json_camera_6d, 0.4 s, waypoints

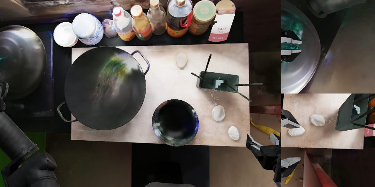R 421 155 669, 9 -42 90, 99 -8 -14, 68. L -634 -136 794, -42 -63 65, 79 -61 -8, 15. Camera 871, -14 -5 -99
{"right": {"position": [0.421, 0.155, 0.669], "rotation": [-0.135, -0.903, -0.407, 0.987, -0.085, -0.138], "gripper": 0.068}, "left": {"position": [-0.634, -0.136, 0.794], "rotation": [-0.446, -0.474, -0.759, 0.788, -0.610, -0.082], "gripper": 0.015}}

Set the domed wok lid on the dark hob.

{"right": {"position": [0.422, 0.156, 0.668], "rotation": [-0.135, -0.904, -0.407, 0.987, -0.086, -0.138], "gripper": 0.068}, "left": {"position": [-0.633, -0.135, 0.799], "rotation": [-0.445, -0.474, -0.759, 0.788, -0.610, -0.081], "gripper": 0.000}}
